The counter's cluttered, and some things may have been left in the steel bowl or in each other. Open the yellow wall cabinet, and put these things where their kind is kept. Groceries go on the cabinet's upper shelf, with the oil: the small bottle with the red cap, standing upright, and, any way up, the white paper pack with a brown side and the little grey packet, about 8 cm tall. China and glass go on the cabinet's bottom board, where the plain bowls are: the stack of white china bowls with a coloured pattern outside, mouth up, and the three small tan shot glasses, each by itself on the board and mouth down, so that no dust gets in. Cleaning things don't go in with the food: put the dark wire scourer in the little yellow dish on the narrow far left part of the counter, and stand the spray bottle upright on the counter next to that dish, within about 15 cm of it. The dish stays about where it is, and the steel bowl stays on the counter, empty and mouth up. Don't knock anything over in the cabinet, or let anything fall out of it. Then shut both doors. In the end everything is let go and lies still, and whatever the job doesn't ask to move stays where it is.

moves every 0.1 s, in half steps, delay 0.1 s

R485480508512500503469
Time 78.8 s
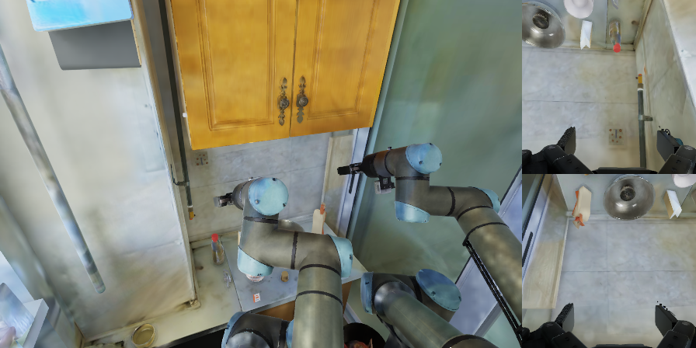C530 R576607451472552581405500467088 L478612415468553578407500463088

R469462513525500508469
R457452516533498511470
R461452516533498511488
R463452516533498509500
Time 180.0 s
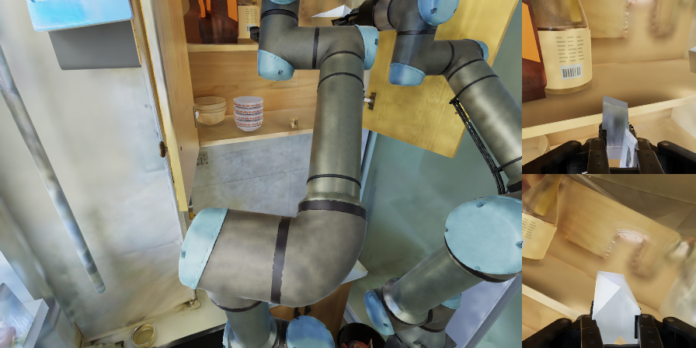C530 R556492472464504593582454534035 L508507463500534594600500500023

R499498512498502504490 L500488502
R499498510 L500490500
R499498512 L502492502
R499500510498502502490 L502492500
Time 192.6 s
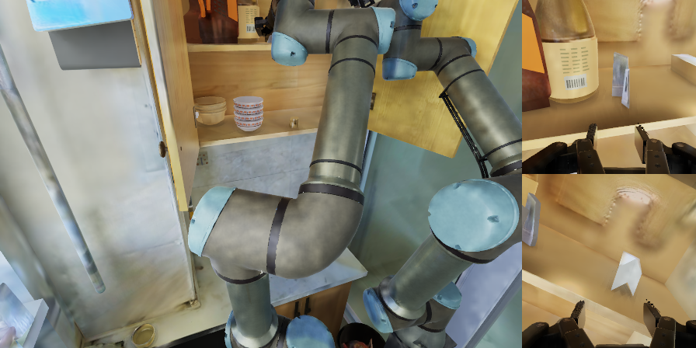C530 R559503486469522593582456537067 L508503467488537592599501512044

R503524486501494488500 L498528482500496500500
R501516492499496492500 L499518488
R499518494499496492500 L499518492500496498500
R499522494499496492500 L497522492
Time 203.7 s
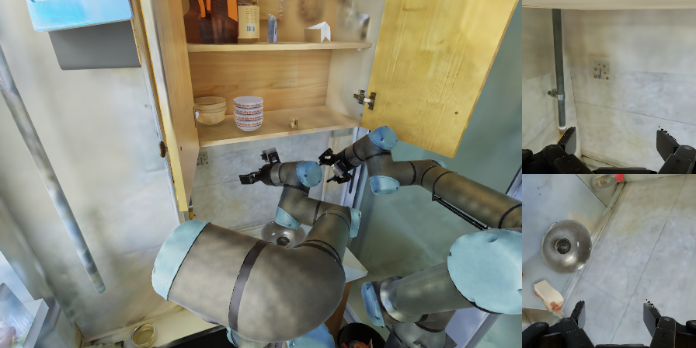C530 R561625474463570561438433540067 L487618460443540572579501562087

R502526504497494494500 L492526505
R504526502497494494500 L492524505500496500500
R502526504497492494500 L492526505500494500500
R505532506497490490500 L493532507500494500500
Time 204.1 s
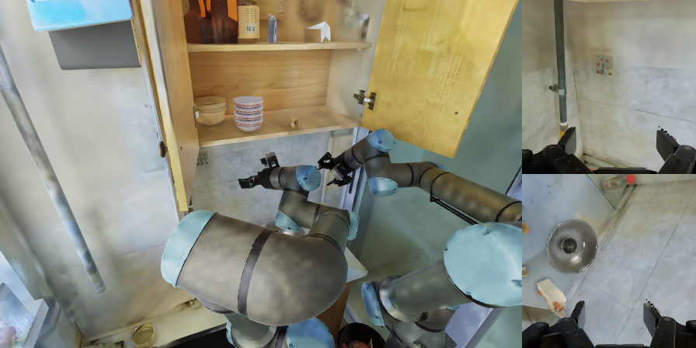C530 R561629474463572558433436538067 L485623461441540570577501564087

R505534506499490490500 L493532507500494500500
R505534506499492490500 L491532507498494500500
R505532506499492492500 L490532505
R505532506497492492500 L490532505498494500500
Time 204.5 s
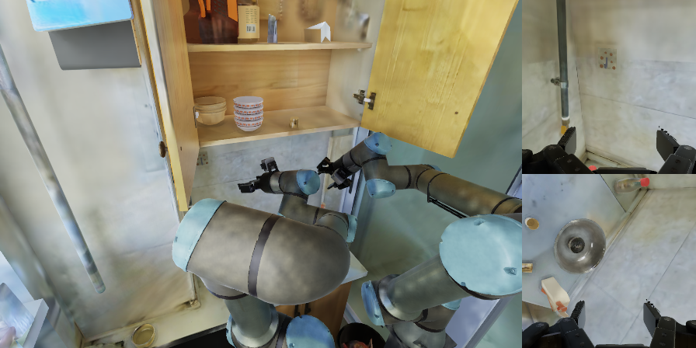C530 R562635476464575556427440534067 L484629463438540568574502567087

R502524502497492494500 L494524505
R502524504497494494500 L494524505
R504526504497492492500 L494526505500496500500
R507530507497492492500 L492532505
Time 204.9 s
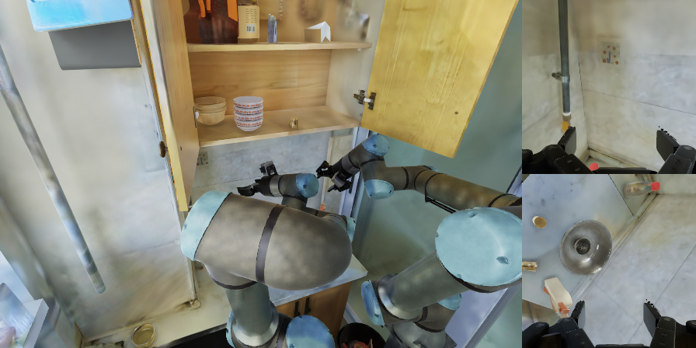C530 R562639477465577553423444531067 L483633464437540566573502569087

R507532505497490490500 L493532507500494500500
R505532506497492492500 L490532505500494500500
R505532506497490490500 L493532507500494500500
R505530506497490492500 L490532505500494500500
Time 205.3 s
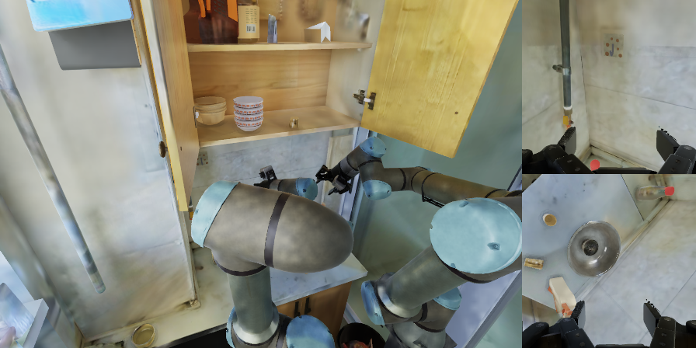C530 R563645478466580550419449528067 L482639465434540564570502571087

R504522504499492494500 L494524505
R504522504499494494500 L492524503500496500500
R502526504497494494500 L492524505500496500500
R505532506497492492500 L490532505500494502500
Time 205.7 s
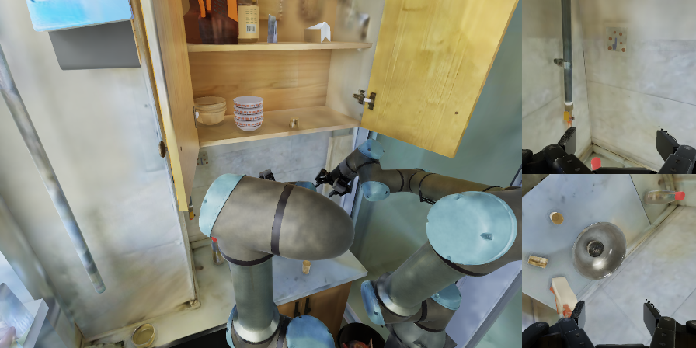C530 R564649479467582547415452524067 L481644466433541562568502573087

R505530506497490492500 L492532505500494502500
R507530507497490490500 L492532505500494500500
R507530507497490490500 L492532505498494500500
R505528508497490492500 L490532505
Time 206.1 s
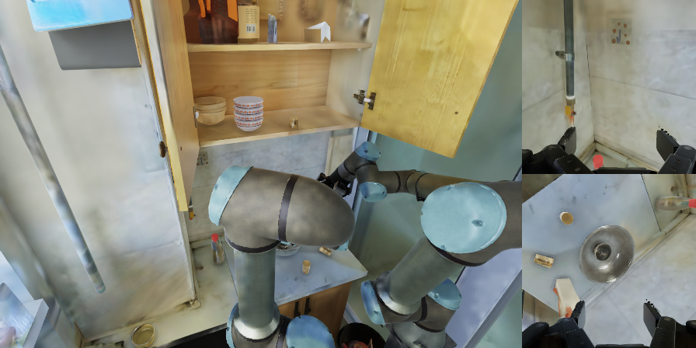C530 R565655480469584544412457519067 L479650467430540559566503575087

R502520504499494494500 L494522505
R504522504497494494500 L494522505500496500500
R504524504499492494500 L494526505
R505532506497490492500 L490532505500494500500
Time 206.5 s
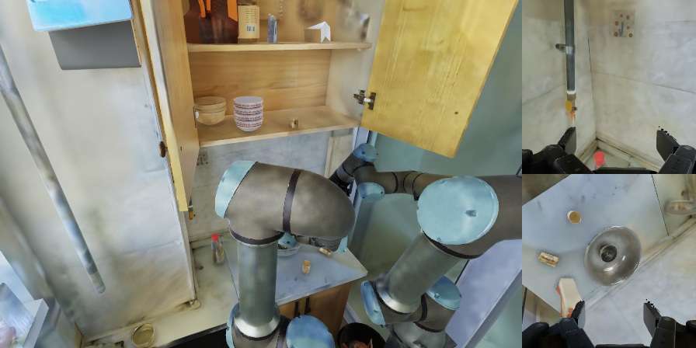C530 R566659481470586542409461516067 L478654468429540557564503577087

R505530506497490492500 L490530505500494500500
R507530505497490492500 L492532505500494500500
R505528506497490492500 L493530507500494500500
R507530507497492492500 L493530507
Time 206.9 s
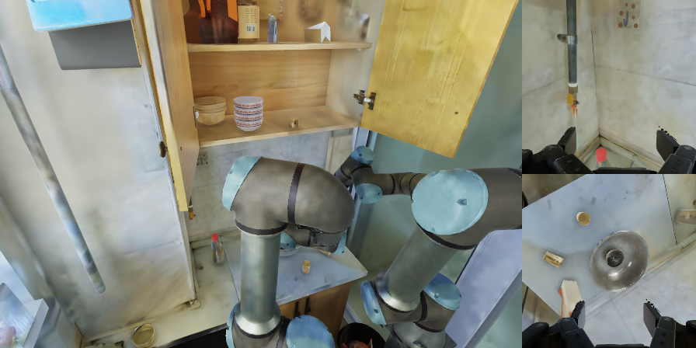C530 R567664482472588538407466510067 L477660469427541555561504579087

R505522506497494494500 L492520505500496502500
R502520504499492494500 L494522505500496502500
R505522506499492492500 L492524505
R507530507497490492500 L493532507502496500500
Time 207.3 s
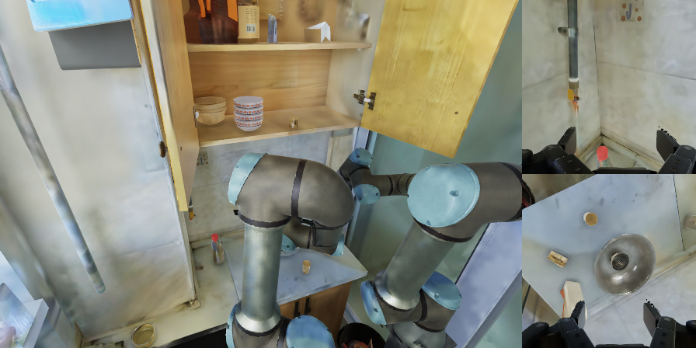C530 R568669484474590536405470506067 L476664470425540553559504581087

R505530508497490492500 L490532505500494500500
R505528508497490492500 L492532505500494500500
R507528507499490492500 L492530505500494500500
R507528505499490492500 L493530507
